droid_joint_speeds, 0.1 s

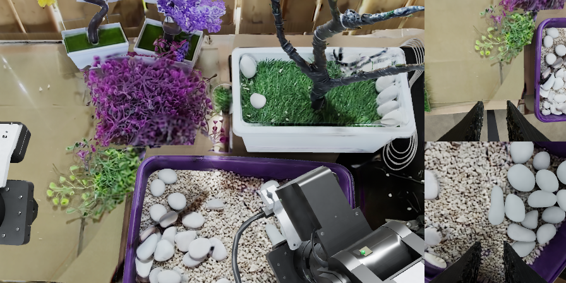R joints 30 72 39 -38 0 3, 222 -103 68, 29 15 -95, 45 -89 0, 25. L joints 7 67 59 -62 10 9, 251 233 170, 36 -13 -93, -9 -99 10, 26. Camera 36 6 762, 46 0 -89, 0 -100 0

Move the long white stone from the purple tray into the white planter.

[0.04, 0.06, -0.09, 0.19, 0.06, 0.11, 0.74, 0.00, -0.01, 0.00, 0.00, 0.00, 0.00, 0.72]
